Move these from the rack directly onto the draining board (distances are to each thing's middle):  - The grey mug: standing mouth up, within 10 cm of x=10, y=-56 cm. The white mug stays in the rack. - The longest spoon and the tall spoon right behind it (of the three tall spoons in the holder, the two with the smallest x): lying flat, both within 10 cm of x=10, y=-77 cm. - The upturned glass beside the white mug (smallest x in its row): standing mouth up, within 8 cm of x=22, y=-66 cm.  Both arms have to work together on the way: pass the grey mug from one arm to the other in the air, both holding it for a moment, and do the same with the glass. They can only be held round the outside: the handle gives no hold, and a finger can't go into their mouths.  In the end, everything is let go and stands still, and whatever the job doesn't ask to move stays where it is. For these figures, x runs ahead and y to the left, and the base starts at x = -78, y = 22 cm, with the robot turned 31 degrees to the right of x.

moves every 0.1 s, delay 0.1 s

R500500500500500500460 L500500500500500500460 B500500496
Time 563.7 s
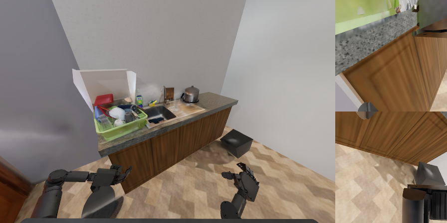C528 R612675339483570569402493483124e605639235 L402676348467544583594508533129e386634257 E500528

R502497502501500500460 L502498500500500499460
R502497502501500500478 L502498500500500499485
R501498501501500500472 L501499500500500500481
R501498501501500500511 L501499500500500500508
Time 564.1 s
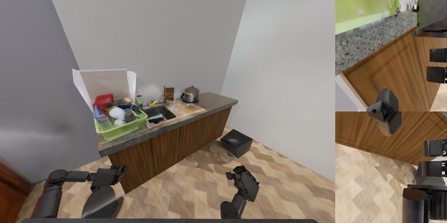C528 R612675339483570569402493483048e605639235 L402676348467544583594508533064e386634257 E500528

R501498501
R501499501
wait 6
L499501500e499500499
L497505501502499503500e499501495
L494508502503498508500e500503489
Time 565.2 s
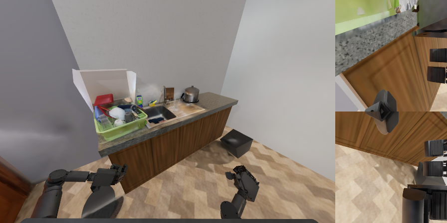C528 R612675339482570569402493482052e605639235 L402676348466543583594509534066e386634256 E500528

L493511501504498511500e499504484
L492511501507498513500e498505479
L492510501509497514500e498505475
L495507501510498515500e497504472
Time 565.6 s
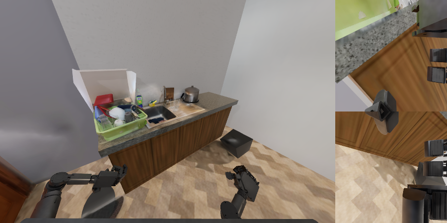C528 R612675339482570569402493482052e605639235 L399680350457529585590520538066e386636249 E500528

L499502499512499516500e497503470
L503495498514499516500e497502467
L508487496516500514500e496500465
L515480494517501512500e496498465
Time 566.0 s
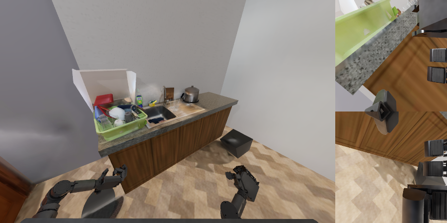C528 R612675339482570569402493482052e605639235 L399678350452501588583532546067e385637236 E500528

L521474491517501510500e497497465
L524468488518501509500e496495466
L526463485518501506500e496493467
L526460483517501503500e496492470
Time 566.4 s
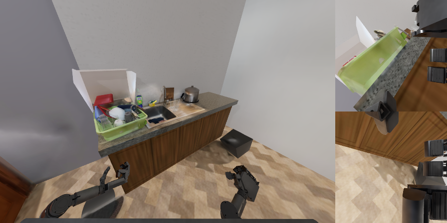C528 R612675339482570569402493482052e605639235 L408665346455470584579530553067e383635221 E500528

L524459481516500502500e497492473
L521460481514500501500e497491475
L518464482512500499500e497492480
L514469484510500498500e497493484
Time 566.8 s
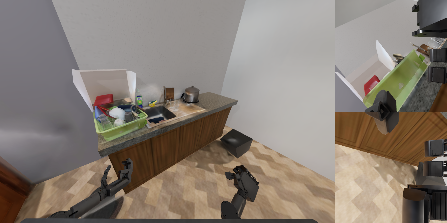C528 R612675339482570569402493482053e605639235 L418647338456450575578519559067e382632210 E500528

L509478487507500499500e498494488
L504488493503499499500e499497493
L501496498e500499498
hold
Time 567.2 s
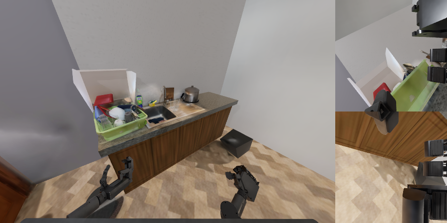C528 R612675339482570569402493482053e605639235 L422639334455444570578512561067e381630206 E500528

hold
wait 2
L500499501501500501500e497500502
L498496505504501504500e494501506
L496490511508501508500e492502511
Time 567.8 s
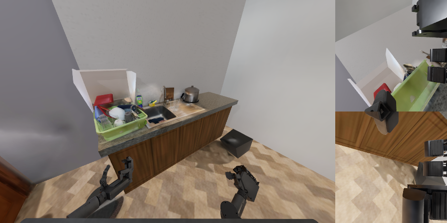C528 R612675339482570569402493482053e605639235 L422639334456443569578513561067e380630206 E500528

L495485516511500511500e489502517
L495480520514500516500e485502522
L494474522518501520500e482501527
L494469523521501523500e479499531
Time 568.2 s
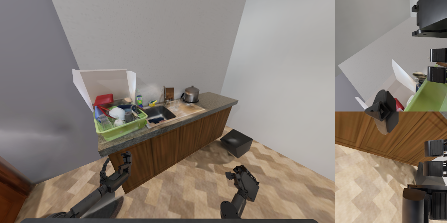C528 R612675339482570569402493482053e605639235 L420631341470423557576517563067e375630214 E500528

L495465524524501525500e476497535
L498460522527501529500e475493538
L497457519528500530500e473489540
L500455515532500535500e472484541
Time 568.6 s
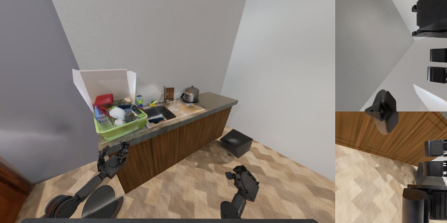C528 R612675339482570569402493482053e605639235 L418616351508403523568522570067e365628229 E500528

L503457510534500537500e473480541
L504461506535499538500e471474540
L500465502535499537500e472469537
L498472499536499539500e473465533
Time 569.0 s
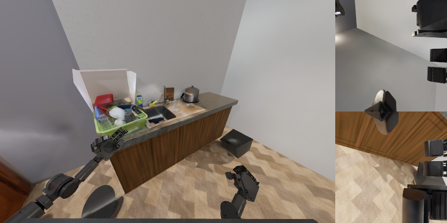C528 R612675339482570569402493483053e605639235 L419599354560423476555518581067e353619246 E500528

L495479496536499540500e474461529
L488484495536499540500e475458523
L481492495535498540500e478457518
L473496495533498539500e479456512
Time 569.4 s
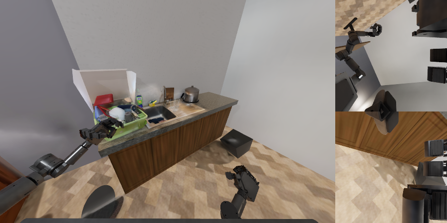C528 R612675339482570569402493483053e605639235 L416591353588492454547502588067e342602257 E500528

L466499495531499537500e482457507
L459501495529498535500e484458502
L453500495526498532500e486461496
L449499493523498530500e488464493
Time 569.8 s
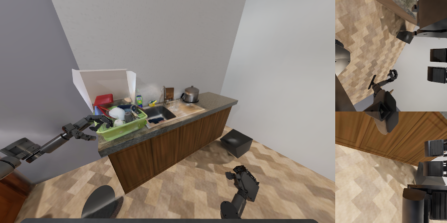C528 R612675339482570569402493482053e605639235 L400592350575559469547487587067e334584259 E500528

L450498492519498528500e490468490
L451498491516499524500e492472489
L454497490514499521500e494477490
L461496489511499517500e495481488
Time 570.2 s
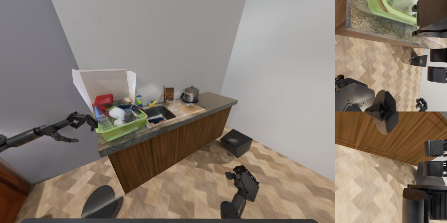C528 R612675339482570569402493482053e605639235 L379592347545589492551482584067e330571256 E500528

L468497490508499513500e496486490
L477497493505499509500e498490492
L487498496503499505500e499494495
L495499498e499498498
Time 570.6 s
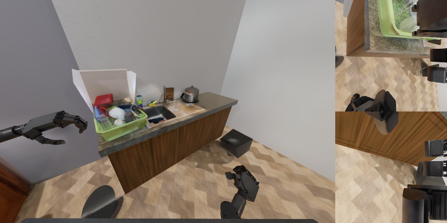C528 R612675339482570569402493482053e605639235 L367591344528596502553482583067e328565252 E500528

hold
hold
hold
hold
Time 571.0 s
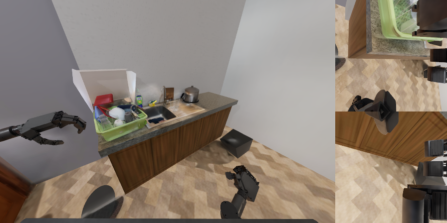C528 R612675339482570569402493482053e605639235 L366591343527596503553482583067e328565251 E500528

R498499502e500500501
R494497507500498500500e500500503
R489494514501495500500e500500505
R483491520501493500500e499500507
R477487526501491500500e499499511
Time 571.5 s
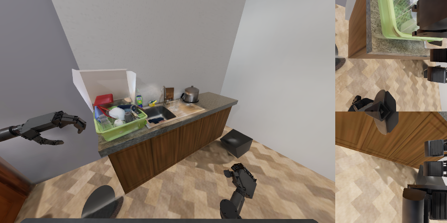C528 R609674343479570569403493478053e605638237 L366591343527596503553482583067e328565251 E500528

R471483531502489500500e499499514
R466479535503487500500e498499516
R460475537504485500500e498498518
R455470538504483498500e497497521
